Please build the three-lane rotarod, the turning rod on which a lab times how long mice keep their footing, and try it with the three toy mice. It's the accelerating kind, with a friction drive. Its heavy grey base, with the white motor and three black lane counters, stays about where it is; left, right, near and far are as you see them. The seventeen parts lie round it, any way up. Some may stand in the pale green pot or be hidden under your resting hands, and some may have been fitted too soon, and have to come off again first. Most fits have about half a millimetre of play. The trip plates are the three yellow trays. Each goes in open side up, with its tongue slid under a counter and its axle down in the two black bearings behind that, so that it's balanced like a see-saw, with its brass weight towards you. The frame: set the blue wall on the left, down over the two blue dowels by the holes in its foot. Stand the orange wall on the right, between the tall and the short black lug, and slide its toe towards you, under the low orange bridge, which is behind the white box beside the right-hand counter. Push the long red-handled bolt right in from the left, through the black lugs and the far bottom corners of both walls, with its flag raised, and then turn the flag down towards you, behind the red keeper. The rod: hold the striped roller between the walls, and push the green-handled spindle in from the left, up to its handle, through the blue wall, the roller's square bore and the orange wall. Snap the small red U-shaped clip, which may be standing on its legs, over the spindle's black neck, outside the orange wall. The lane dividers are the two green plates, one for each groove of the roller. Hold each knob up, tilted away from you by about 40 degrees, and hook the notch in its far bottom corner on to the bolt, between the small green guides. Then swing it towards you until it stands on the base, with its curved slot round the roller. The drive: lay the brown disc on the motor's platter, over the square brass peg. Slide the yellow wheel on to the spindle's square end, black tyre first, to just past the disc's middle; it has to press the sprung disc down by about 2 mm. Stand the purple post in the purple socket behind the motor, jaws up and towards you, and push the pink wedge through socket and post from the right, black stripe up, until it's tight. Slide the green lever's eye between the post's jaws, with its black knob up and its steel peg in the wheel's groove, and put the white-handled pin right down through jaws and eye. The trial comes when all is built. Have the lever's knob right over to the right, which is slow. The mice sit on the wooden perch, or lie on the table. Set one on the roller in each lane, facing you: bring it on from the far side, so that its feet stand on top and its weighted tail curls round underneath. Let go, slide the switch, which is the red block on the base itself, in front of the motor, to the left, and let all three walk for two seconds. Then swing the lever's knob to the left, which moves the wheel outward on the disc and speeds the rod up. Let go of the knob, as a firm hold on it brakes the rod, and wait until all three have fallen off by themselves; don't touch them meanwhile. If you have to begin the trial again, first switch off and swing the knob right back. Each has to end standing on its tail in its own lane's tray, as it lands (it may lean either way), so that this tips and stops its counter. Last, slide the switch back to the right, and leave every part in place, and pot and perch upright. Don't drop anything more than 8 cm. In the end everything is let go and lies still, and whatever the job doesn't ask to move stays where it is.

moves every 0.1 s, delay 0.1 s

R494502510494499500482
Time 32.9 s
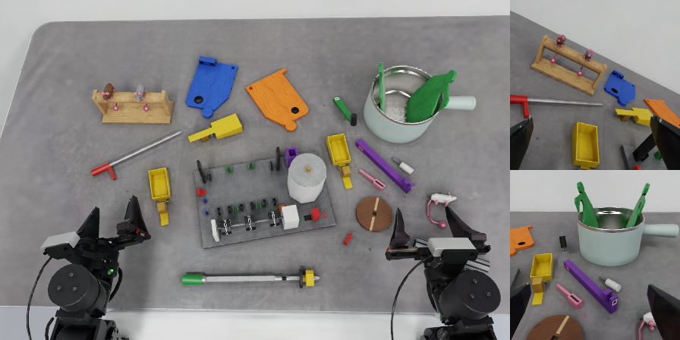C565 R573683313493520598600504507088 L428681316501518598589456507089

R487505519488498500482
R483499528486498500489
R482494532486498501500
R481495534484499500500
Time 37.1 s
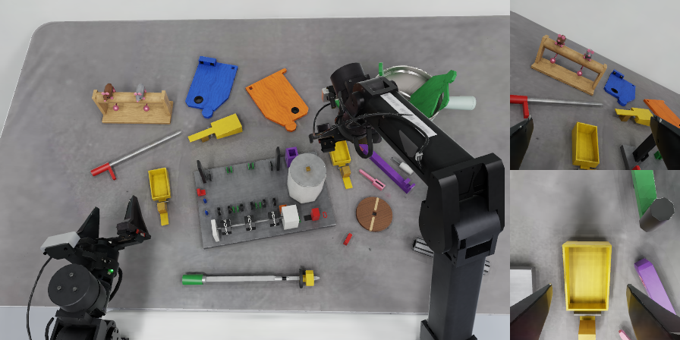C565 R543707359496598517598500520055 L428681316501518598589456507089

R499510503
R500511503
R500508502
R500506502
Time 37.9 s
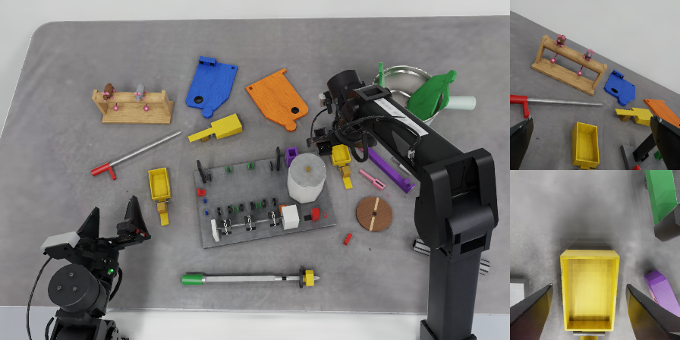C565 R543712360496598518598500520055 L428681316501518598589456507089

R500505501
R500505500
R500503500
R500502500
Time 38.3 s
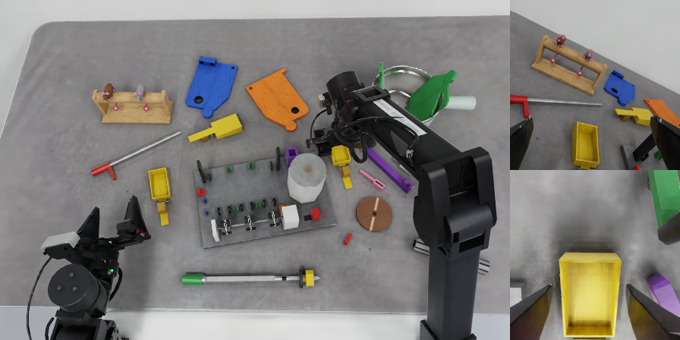C565 R543713361496598518598500520055 L428681316501518598589456507089

R500502500500500500460
R500501500500500500460
R500501500500500500460
R500501500500500500461
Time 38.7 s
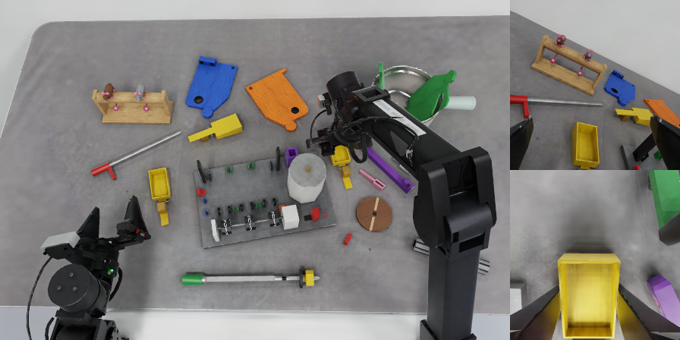C565 R543714361496598518598500520040 L428681316501518598589456507089

R500501500500500500461
R500501500500500500461
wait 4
R500490500
R501479500
R499461499501500499490
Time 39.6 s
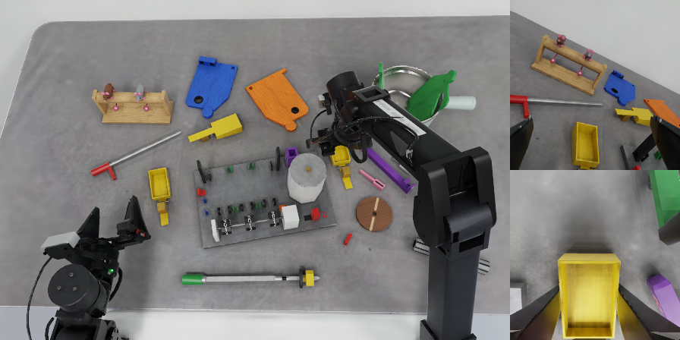C565 R543713360496598517598500520040 L428681316501518598589456507089

R496446498503501499490
R488438495503501499490
R480438490502501498490
R470446483501502498490
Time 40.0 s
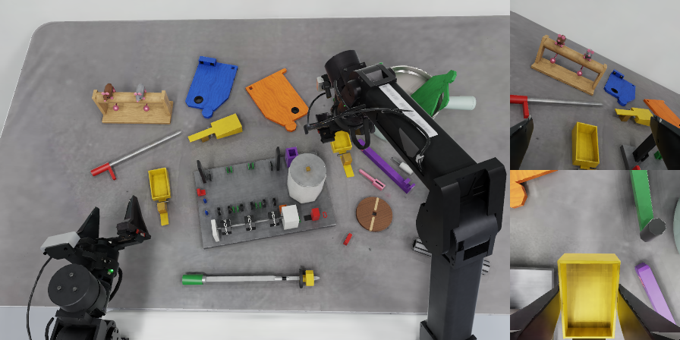C565 R539695361496598521598499521040 L428681316501518598589456507089

R465452480501503498490
R465467481501503498490
R469481483501503498490
R472487484501503498490
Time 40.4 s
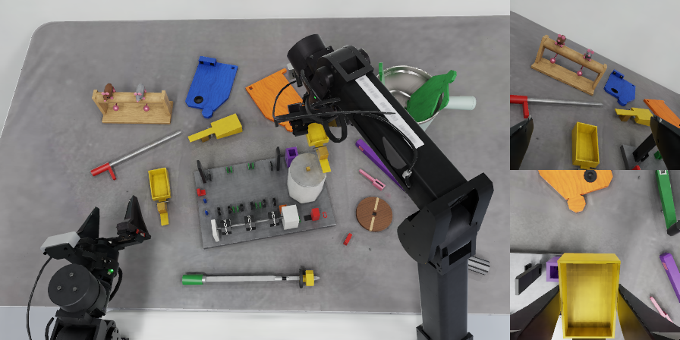C565 R523680355497597523598498522040 L428681316501518598589456507089

R483489490501503498490
R482493491501503498490
R476497490501503498490
R469499487502502498490
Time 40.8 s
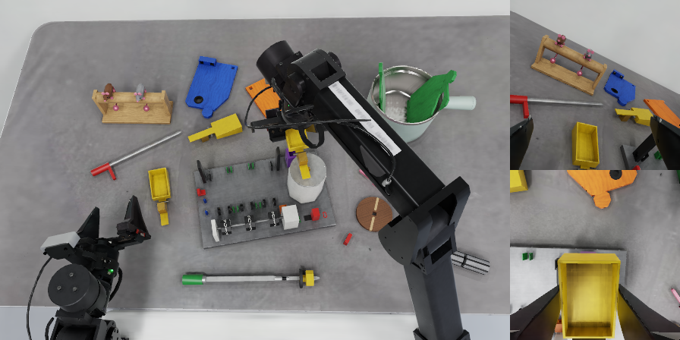C565 R514678351499597524598496520040 L428681316501518598589456507089

R477497488
R481501491502502499490
R479506492502503499490
R473510491503503498490
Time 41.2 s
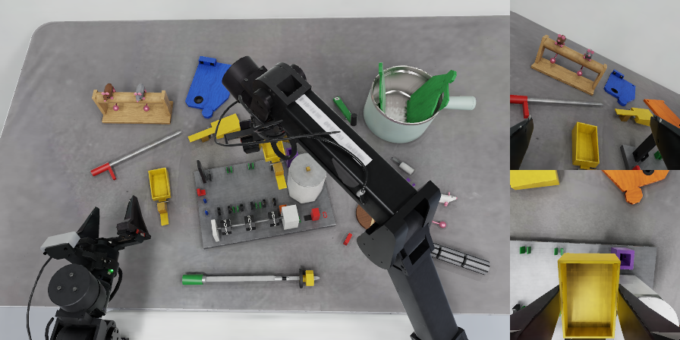C565 R503679347499597525598495521040 L428681316501518598589456507089

R478506492502502499490
R482511493502502499490
R484517495502503499490
R482522496503503499490
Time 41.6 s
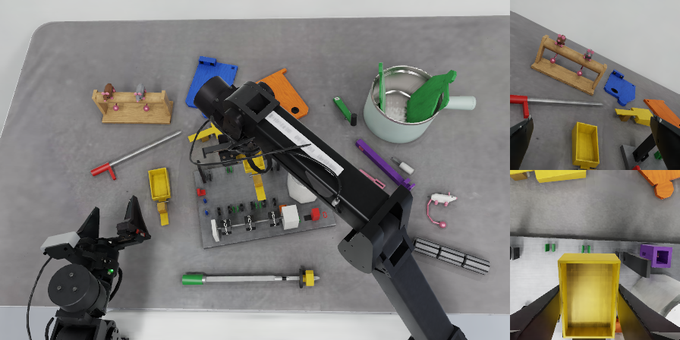C565 R493685343500597526598494521040 L428681316501518598589456507089

R486516497503502499490
R491513498503502500490
R497513502503502499490
R499512503503502499490
